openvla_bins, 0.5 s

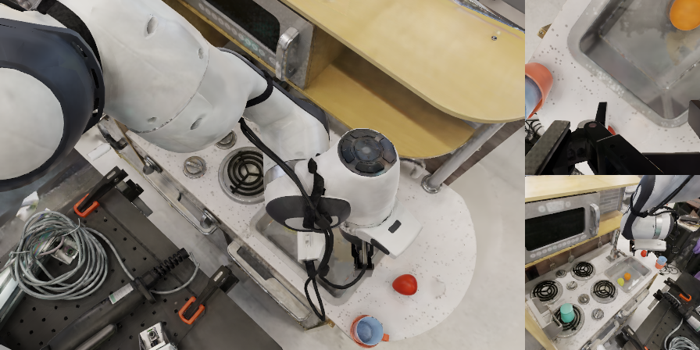R 179 137 814, 15 48 86, 1 -87 49, 71. Camera 960, 0 -37 -93

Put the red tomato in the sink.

167 152 120 123 97 92 205
